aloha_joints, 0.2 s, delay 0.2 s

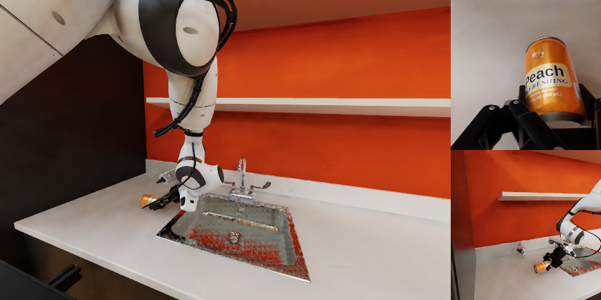R joints -46 41 37 -124 46 132 33, 503 107 141, -1 86 -50, 100 1 0, 57. Camera 12 -326 498, 95 25 -17, 26 -97 5
[-0.804, 0.718, 0.640, -2.171, 0.809, 2.298, 0.569, 0.65]

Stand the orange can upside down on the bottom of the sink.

[-0.775, 0.342, 0.629, -2.297, 0.707, 2.324, 0.788, 0.19]
